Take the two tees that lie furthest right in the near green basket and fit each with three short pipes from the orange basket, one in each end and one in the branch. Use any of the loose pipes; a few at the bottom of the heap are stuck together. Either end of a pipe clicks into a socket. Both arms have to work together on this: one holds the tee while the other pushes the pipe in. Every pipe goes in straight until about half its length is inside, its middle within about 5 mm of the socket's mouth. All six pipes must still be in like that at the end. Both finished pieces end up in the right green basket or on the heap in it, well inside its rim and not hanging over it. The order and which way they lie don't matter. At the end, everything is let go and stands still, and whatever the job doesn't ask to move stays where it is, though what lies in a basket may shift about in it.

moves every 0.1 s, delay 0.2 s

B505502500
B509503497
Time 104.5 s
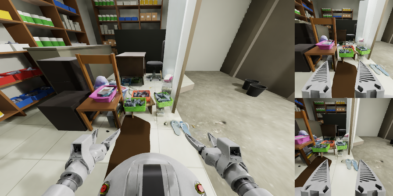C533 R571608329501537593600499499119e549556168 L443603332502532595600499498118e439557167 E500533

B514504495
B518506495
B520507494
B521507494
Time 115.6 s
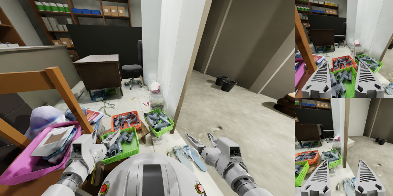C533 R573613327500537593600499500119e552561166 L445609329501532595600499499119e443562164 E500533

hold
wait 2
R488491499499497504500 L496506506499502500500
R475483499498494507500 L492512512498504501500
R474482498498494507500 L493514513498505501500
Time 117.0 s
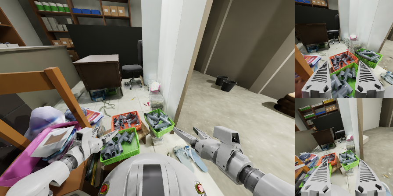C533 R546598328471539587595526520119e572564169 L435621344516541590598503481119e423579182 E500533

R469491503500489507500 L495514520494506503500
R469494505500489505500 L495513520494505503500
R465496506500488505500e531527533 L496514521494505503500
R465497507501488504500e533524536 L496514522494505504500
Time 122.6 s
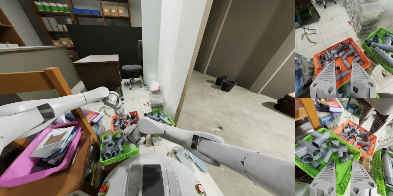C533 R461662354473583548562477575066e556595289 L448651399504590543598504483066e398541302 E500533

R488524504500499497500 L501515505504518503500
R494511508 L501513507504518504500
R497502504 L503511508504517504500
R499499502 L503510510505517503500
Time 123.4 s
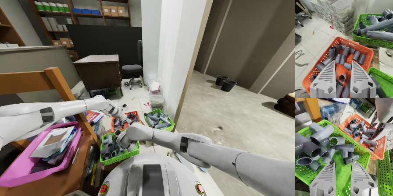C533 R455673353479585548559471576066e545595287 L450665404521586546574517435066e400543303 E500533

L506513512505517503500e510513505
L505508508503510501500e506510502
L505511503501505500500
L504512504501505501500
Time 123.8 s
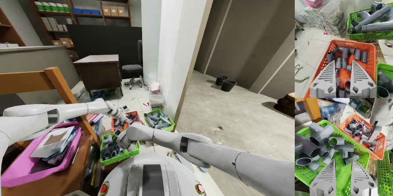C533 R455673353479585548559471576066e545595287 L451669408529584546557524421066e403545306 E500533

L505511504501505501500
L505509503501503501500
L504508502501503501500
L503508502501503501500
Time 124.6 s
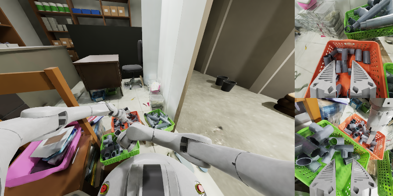C533 R455673353479585548559471576066e545595287 L454675411532583546550526418066e408549308 E500533

L501503500
L501502499
L501502499
L500502499
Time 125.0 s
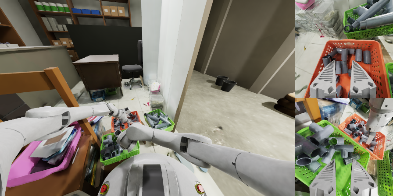C533 R455673353479585548559471576066e545595287 L454676412532583545549526417066e409550309 E500533

hold
hold
hold
hold
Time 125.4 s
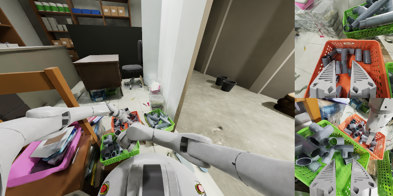C533 R455673353479585548559471576066e545595287 L454677412532583545548526416066e410551309 E500533

R499501501501500500479 L502500500500500501477
R497503503501500500479 L503501501500500501477
R497504503501501499491 L504501502499499501491
R497503504 L502501504499499502500
R496502504502500499500 L502500504
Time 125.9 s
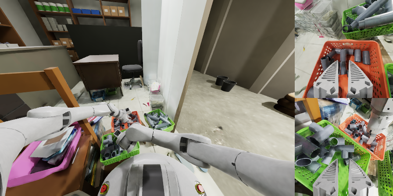C533 R454674353480585549559470575043e545595287 L456677411532584544547526416040e410551309 E500533

R496502504 L502500504499499502500
R496502504502501500500 L502501503
R496503505 L502501503
R497504504502501499500 L502501503499499502500
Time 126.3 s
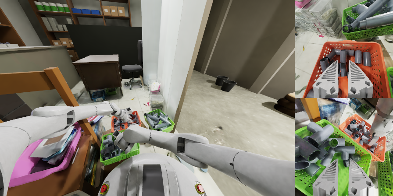C533 R453675355481584551559468575044e542594286 L457678412530585544548526416041e413551311 E500533

R497504503e491501493 L502501503
R496502503502500499500 L503500503
R496505499 L501501502499499502500
R498504499 L500501502
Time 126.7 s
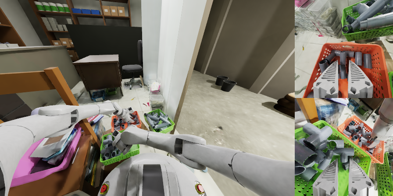C533 R451676357482582554559465573044e540594285 L459678413529585543548526416041e416551312 E500533

R499504502501501500500 L500502503
R499505504 L499503503
R499506503 L500504503
R500505503 L502505502499500501500
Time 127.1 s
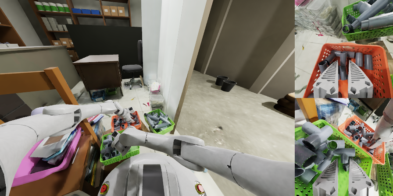C533 R450677357482582555559464572044e538594284 L460679414527586543548526416041e418551313 E500533

R500504504501500499500e493501494 L502506502
R500504505e492501493 L503505502
R499508499 L502505502
R500507500 L502506502
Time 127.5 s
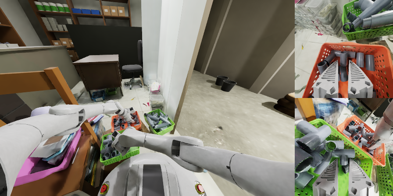C533 R450679360483581556559463572044e536594283 L460681415526587542548526416041e422552315 E500533

R500505503500501500500 L502506503500500501500
R499505503 L503505502
R499505504501501499500 L503505502
R500502503 L501503501
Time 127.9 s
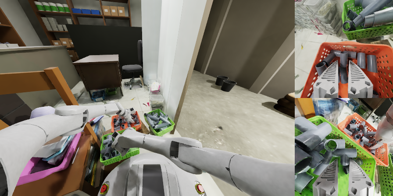C533 R450682360483581556559463572044e535594282 L460683416525587542548526416041e425554315 E500533

hold
hold
hold
R500500500500500500460 L500500500500500500460
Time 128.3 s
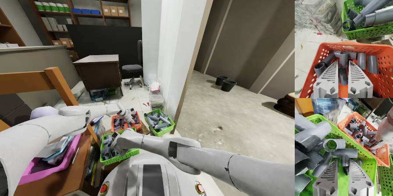C533 R449683360484581556559462571044e533593282 L461684417525587542548527416041e427555316 E500533

R499499500500500500460 L500500500500499500460
R499500499500500500466 L500500500500499500473
R500500499500500500466 L500500500500499500473
R501492497500500500466 L498491498499500500473
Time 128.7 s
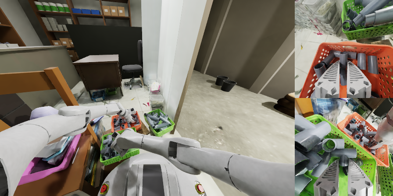C533 R449682361484581557559462571036e533593282 L461684417525587542548527416028e427554316 E500533

R501484495 L497482496
R502477492 L494469495
R503472490 L491463494
R505464491501501503490 L488453493498497500490
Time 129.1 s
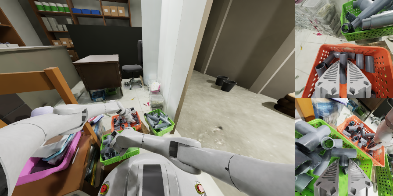C533 R449677360484580557559461571036e534594282 L461680415526588541547526415028e423551315 E500533

R507459491502503506490e507516477 L487447491494496501490
R516459496503505509490e509522465 L485445486490494502490
R522463498504506510490 L483446481488494502490e488468497
R525475503504505510490 L481462476489494501490e488478495
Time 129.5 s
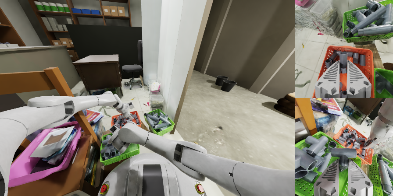C533 R451662359482578560563462568036e536596279 L458666411524590537548522415028e413542313 E500533

R525483509504505509490 L477481472489494502490
R527485516505506509490e525512485 L478489468489495502490
R526485518505506509490e524511484 L480492470490495501490
R525489514504505509490 L479497469489495501490
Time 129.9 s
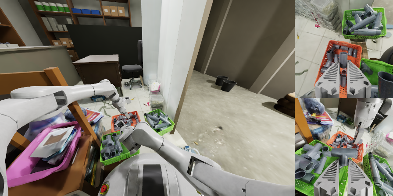C533 R460648363476570567574468560036e545604269 L451651400520596522555508417028e409531312 E500533

R526488518504506509490 L478501468489495501490
R518493512502504505490 L486498482494496501490
R514497515502503505490 L487499481494496501490
R515497522504504507490e513503492 L488500471492496501490
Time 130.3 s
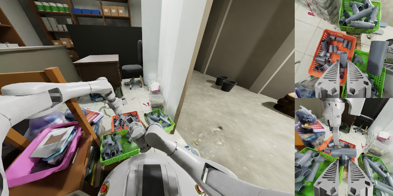C533 R468643369472563573581474553036e554607266 L444651388518598510558498419028e407528311 E500533

R519495527505505507490e512503491 L486500469492496501490
R511500514502503505490 L490498478494497500490
R505505513501502503490 L502496491496497500490
R501508515501502503490 L512494499497498500490
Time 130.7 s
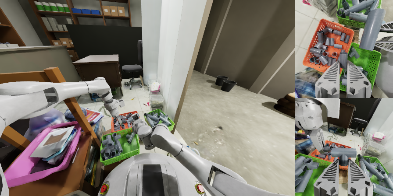C533 R473641377471557577586480547036e560608264 L439651378515599501562491422028e406527310 E500533

R500508515502502502490 L516494501497498500490
R499506512502502502490e495501497 L514494502
R499505509e494501497 L511495501498499500490
R498505506500501502490 L509495500
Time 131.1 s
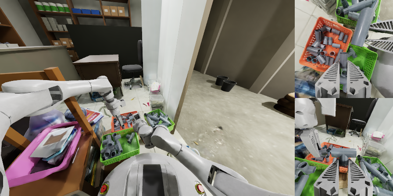C533 R474643383471554579588482545036e560608264 L442650377515599498564489424028e409526312 E500533

R499504506 L507496501498499500490
R500503506500501501490 L506497500
R500502506501501501490 L505497501
R500501507 L505497501499499501490e509493504
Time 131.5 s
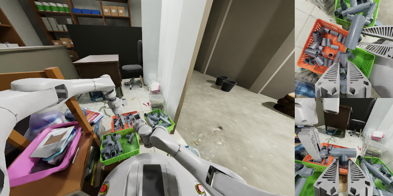C533 R473645385470553579588483544036e559608263 L445649377515599496564487424028e412526314 E500533

R500502505501501501490 L504496501e510492505
R500501503 L503495504
L502496503
L501499501
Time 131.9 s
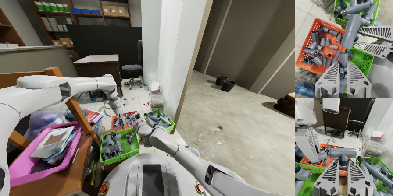C533 R473645387471552581589484542036e559608264 L447648377514599494565486425028e415524315 E500533

hold
hold
L501499501
hold
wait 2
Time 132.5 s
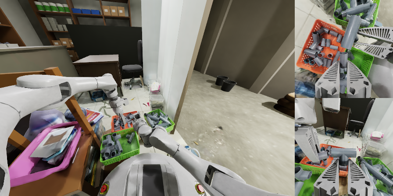C533 R473645388471551581589484542036e559608264 L447648377514599494565486425028e416524316 E500533

hold
L499496501499499501490
L498492501498498503490
L498489501497497504490
L497490502497498504490
L501493504
L506496504
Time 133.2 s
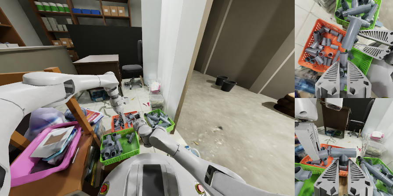C533 R473646388471551581589484542036e559608263 L447646378512599492567486427028e419522317 E500533

L507498503
L506498502e512494503
L506498502e511493503
L508495506
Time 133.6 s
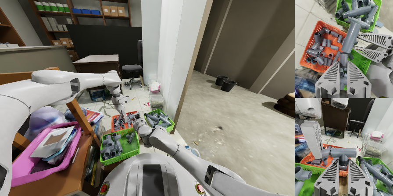C533 R473646388471551581589484542035e559608263 L449644379510599491568486428028e424521319 E500533

L508497502501503500490
L506499497501506500490
L503500499502511499490
L500499502503515499490
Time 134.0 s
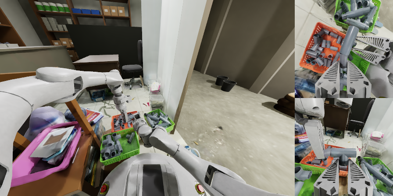C533 R473646388471551581589484542035e559608263 L452643380510599491566487426028e427520320 E500533

L501499504503517499490e498491498
L502499506503517500490e501492499
L505496509503513499490
L506497509502509500490
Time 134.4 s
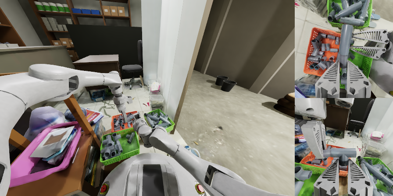C533 R473646387471552581589484542035e559608263 L451644381508599493552490415028e425518319 E500533

L504499506501505500490
L505498505
L507498505
L508498505
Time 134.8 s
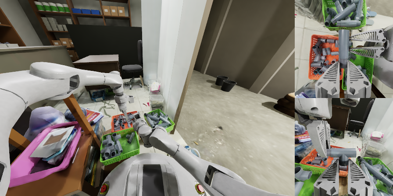C533 R473645388471551581589484542035e559608263 L453643384509599495540492409028e427517319 E500533

L508498505
L507499505
L505499504
L506498504
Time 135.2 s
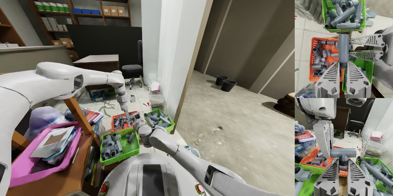C533 R473645388471551581589484542035e559608263 L456642385509599495540492409028e430517320 E500533

R498500498 L507498505e512499502
R497501498 L508498505e513499502
R496500498 L507497505
R495500497 L506497504
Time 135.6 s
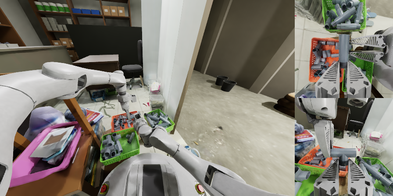C533 R474645388472551581590483541035e559608263 L457643386508600494541491409028e433518321 E500533

R494500497 L505497503
R494500497 L504497503
R494500496 L504497503
R494501496 L504498503
R494501496 L504498503
R494500496 L504498503
R494501496 L504498503
R497500498 L502499502500500499540
R500500500500500500490 L501500501500499500540
L500500500500499500534
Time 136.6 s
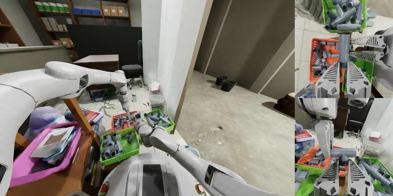C533 R475645389473551582590483541035e559608264 L458642386508600494541492409028e434517321 E500533

L501500499500500500508
L497490498
L493479498
L487471502501504503500
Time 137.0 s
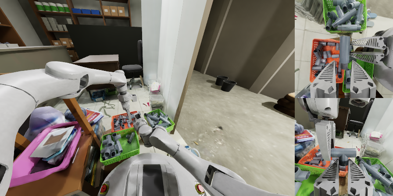C533 R474645388472551581590483541035e559608264 L458642387508600495540492409065e434517321 E500533

L483468506503508507500
R491494491502498498490 L481484518505508506500
R482488481505496495490 L481500526507506504500
R482486482505496496490 L482509522505504503500
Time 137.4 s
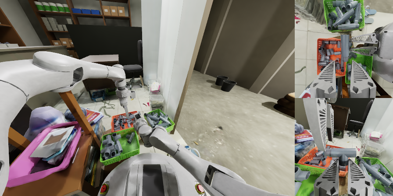C533 R474645388472551581589482541035e559608263 L453632389503600497535496406065e433511319 E500533

R486482482505497496490 L486515521505504503500
R487477479505496496490 L486520524506504503500
R485477477505495496490 L488522522506504504500
R489475478505496496490e495503487 L490521516504505506500
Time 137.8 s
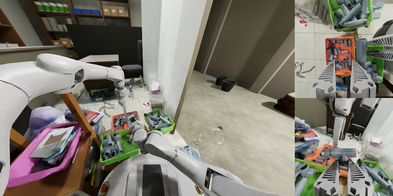C533 R468641381472548583586475544035e558608262 L448634397499600504530504405065e433512320 E500533

R492474478505496496490e495503485 L493521510503507508500
R489475475504495498490 L495519508503508508500
R489475476504495498490 L497515501502509508500
R492473477504496497490 L499513496501509508500
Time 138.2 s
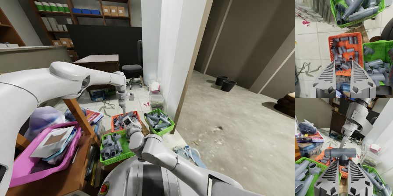C533 R463629371468543585581466548035e557609258 L443643405491599512521514403065e437518322 E500533

R493473479505496497490 L500510493500509508500
R491472479505496497490 L499507492500508509500
R491471479505496496490e492501492 L500506491500508509500
R491471479505496497490e491501491 L501505490499508508500
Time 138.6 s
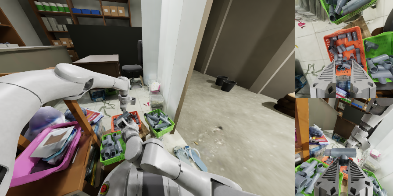C533 R458620361464540585576460551035e557609256 L443648403483597515507516402065e439520322 E500533

R488475475505495497490 L500505489499509509500
R487475475506495496490 L500504489499509509500
R488474480507496495490 L501504489499508508500
R485495493507496494490 L501505488499510509500
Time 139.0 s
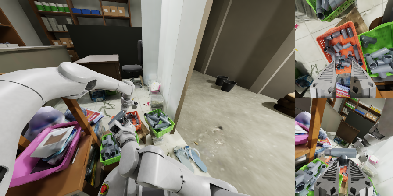C533 R454610352461535585570452552035e554609255 L443651399474595516494515401065e442520322 E500533

R484514507508497491490 L501506485499512511500
R490516508505499494490e499499503 L502503490500508508500
R495517513503501497490e498501496 L502503493500507506500
R493527513501501497490 L499504492500508507500
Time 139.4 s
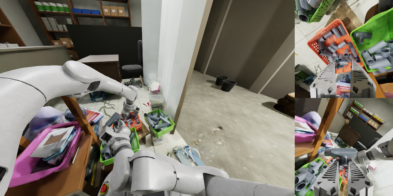C533 R448610348460531586563441551035e554608262 L443653393465592518479511403065e446519322 E500533

R492532514500500496490 L500505490499509508500
R484524514503499495490 L498509494500510509500
R478518513505498494490e485498500 L497513498501510509500
R479512510504498495490e485499496 L498513497501509507500
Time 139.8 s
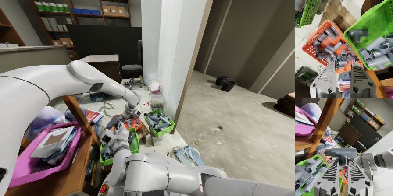C533 R445621353462532587560436549035e553607262 L443656390458588521467507406065e449520322 E500533

R484508509503497497490 L497512500501506504500
R487505511503497497490 L495512503501503503500
R491500515504498497490 L494512504500502502500
R492499513503498498490 L496510503500502502500
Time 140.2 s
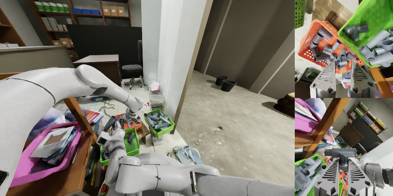C533 R438626357461530587553430548035e548606263 L441660389454585526458505409065e453524322 E500533

R494499510 L497508503
R495499508502499499490e497499501 L498507502501502501500e497508500
R495499506 L498505503e496506500
R496501505501499499490 L497505500
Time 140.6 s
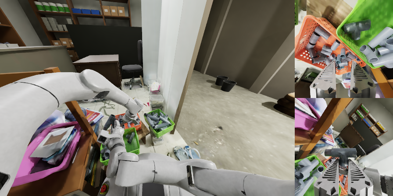C533 R436627362460528587550427546035e547605267 L439664391452584527456504410065e454527322 E500533

R496500506 L497504501500501501500
R496499507501499499490 L497504503
R496498505 L498504502
R498498503 L499503501
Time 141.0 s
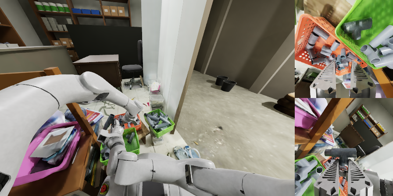C533 R434627363460528587549426546035e546605268 L439665391452583528455504411065e453529323 E500533

R498498501
hold
hold
hold
